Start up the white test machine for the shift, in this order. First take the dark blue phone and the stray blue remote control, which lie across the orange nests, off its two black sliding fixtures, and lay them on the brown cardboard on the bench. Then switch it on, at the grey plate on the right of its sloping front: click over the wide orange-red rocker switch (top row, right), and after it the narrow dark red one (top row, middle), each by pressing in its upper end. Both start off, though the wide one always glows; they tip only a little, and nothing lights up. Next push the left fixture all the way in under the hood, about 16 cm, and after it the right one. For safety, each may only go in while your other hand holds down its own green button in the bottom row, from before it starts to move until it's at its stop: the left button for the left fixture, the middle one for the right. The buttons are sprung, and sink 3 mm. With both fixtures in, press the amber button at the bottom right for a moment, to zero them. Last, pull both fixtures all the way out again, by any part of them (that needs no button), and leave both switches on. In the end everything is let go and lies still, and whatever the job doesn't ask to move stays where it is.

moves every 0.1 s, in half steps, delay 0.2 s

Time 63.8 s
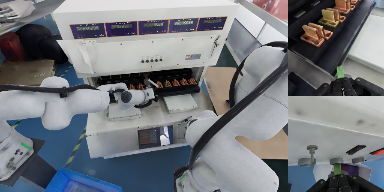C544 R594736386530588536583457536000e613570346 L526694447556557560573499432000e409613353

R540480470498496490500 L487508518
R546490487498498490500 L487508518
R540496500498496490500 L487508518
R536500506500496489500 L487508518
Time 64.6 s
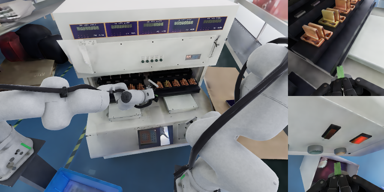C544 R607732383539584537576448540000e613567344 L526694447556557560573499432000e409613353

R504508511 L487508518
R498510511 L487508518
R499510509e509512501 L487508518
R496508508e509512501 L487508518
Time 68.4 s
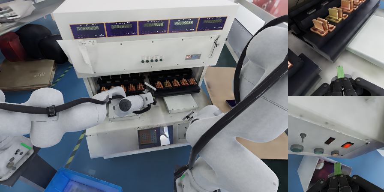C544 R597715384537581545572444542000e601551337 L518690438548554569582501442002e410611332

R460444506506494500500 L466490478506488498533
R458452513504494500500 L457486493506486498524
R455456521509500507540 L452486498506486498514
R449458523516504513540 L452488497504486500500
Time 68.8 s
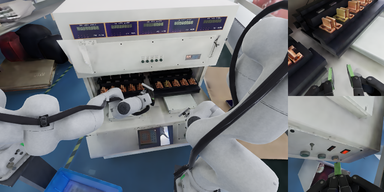C544 R589705387535579550570442543000e593543333 L513688436543552574586501449038e408612324

R452462526520504518540 L451488501506486500500
R454466530520504520536 L452488498506488498500
R453470534518506521528 L452488498506488498500
R453474539518506521519 L452486498506486498500
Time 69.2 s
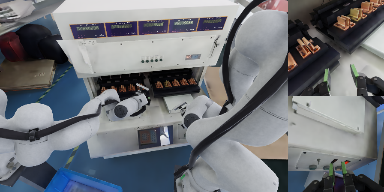C544 R578696393528576559576445534023e584538330 L503686436536549579590502457048e406614315

R451476541520506518511 L454486498506486498500
R456478542520506518500 L454488496506488498500e484506463
R453482541518506519500 L453486500506488498500e486502467
R455482545518504521500 L453486500506486498500
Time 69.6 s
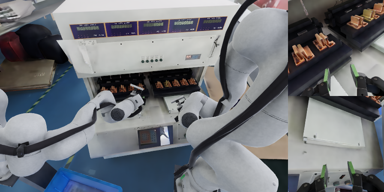C544 R568691402521570569585453523047e582537329 L493684435529546584594502466048e403616307

R455482545520504518500 L454488498506486498500
R454482543520506518500 L454488496506488498500
R451482541520506518500 L452486498506488498500e483504470
R452482543518504519500 L453484500506488498500
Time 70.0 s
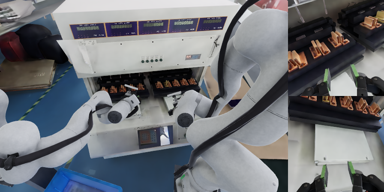C544 R558686412514562578592463513047e584539332 L484682435522543588597502475048e400617301

R455484545518506521500 L454484498506486498500
R455484546520506520500 L454486496504486499500
R456486548520506518500e506526538 L456488501506486498500
R459488549520506518500e498526539 L456488508506486498500
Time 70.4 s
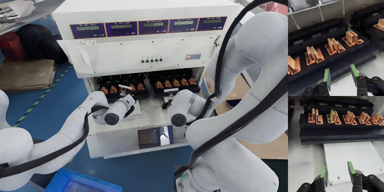C544 R548682422509551585597475504047e587543337 L474680436514540591599501484048e397618296

R463488556520504520500 L461492521506486498500e499502496
R468494557520504520500 L467494525505488496500e504494505
R478502557511504513500 L478494532504494499500
R476502562e484522532 L484498532
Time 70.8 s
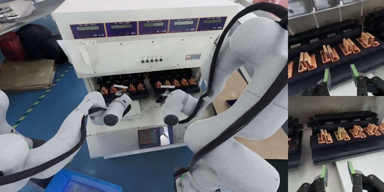C544 R539678434506539592599490497047e588549345 L465678438505537593600500494048e395620293

R476500567e467508525 L491502529
R479502565 L493502528e515488522
R491508557 L499502526e515486522
R497514550 L502502523
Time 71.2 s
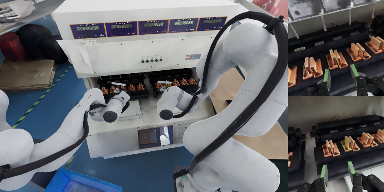C544 R534677447506535593600494496047e587555352 L461678445504536593600501496048e397619297

R497512544e482514520 L503502518
R494508536e472506517 L502502516
R496506529 L504502516
R500506523 L504500516
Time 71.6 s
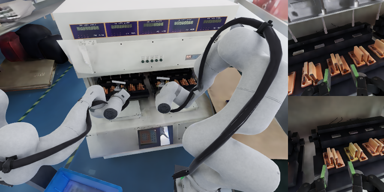C544 R533678458506536593600494496047e587559356 L461679449504536593600500496048e400618301

R503510520 L503500514
R498508518e484504508 L502500512e507490512
R497506514e477498506 L502500512e507488514
R496504512 L501500515
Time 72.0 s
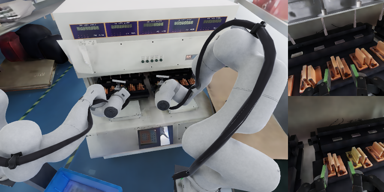C544 R533679463506536593600494496047e584561358 L461679452504536593600500496048e401618303

R500504511500500500491 L501498515499500498491
R502506510498500501491 L500500511500502500491
R499506509497500499488 L501498508500500500489
R497504510499500498495e482498503 L499498509500500500495
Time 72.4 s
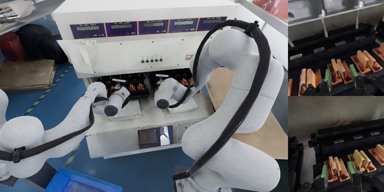C544 R532679465506535593600494496041e581561359 L461680455504536593600500496041e403616306

R500504504500500500491e480496503 L502498506500500500491
R499502503500498500494 L502498506500500500495
R503500501498500501491 L503498503500500500492
R503502501498500501495 L501498504500500500495
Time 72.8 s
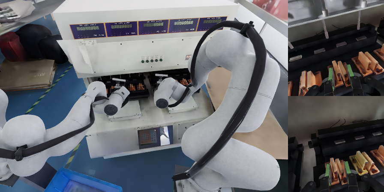C544 R532680467506535593600494496029e580561360 L460680456504536593600500496029e403616307

R500502500498500501473 L501498502500500500473
R503502501499500498474 L500498504500500500474e505488507
R503502501499500498474 L500498504500500500474e505488507
L500498504
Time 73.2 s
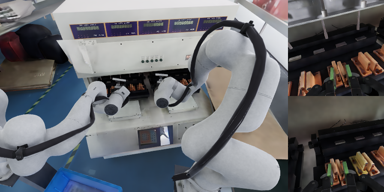C544 R532679467506536593600494496025e579561360 L461680456504536593600500496026e403616307

L500498504
L500498504
L500498504
L500498504
